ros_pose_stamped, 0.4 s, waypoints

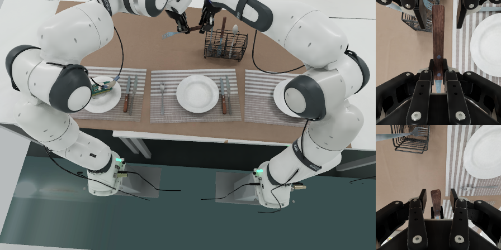R 545 -17 266, -3 30 -95, -100 -8 0, 42. L 542 48 248, 10 -33 -94, -99 -11 -6, 14. Camera -184 -3 1022, 35 2 -94, 7 -100 1
right_pose: {position: {x: 0.5446, y: -0.0168, z: 0.2659}, orientation: {x: -0.726, y: 0.670, z: 0.113, w: 0.102}}
right_gripper: {position: 0.0419}
left_pose: {position: {x: 0.5420, y: 0.0479, z: 0.2482}, orientation: {x: 0.728, y: -0.662, z: 0.149, w: 0.092}}
left_gripper: {position: 0.0144}

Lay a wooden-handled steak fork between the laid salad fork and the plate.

right_pose: {position: {x: 0.5453, y: -0.0223, z: 0.2705}, orientation: {x: -0.726, y: 0.670, z: 0.113, w: 0.102}}
right_gripper: {position: 0.0415}
left_pose: {position: {x: 0.5380, y: 0.0527, z: 0.2543}, orientation: {x: 0.723, y: -0.667, z: 0.154, w: 0.092}}
left_gripper: {position: 0.0000}
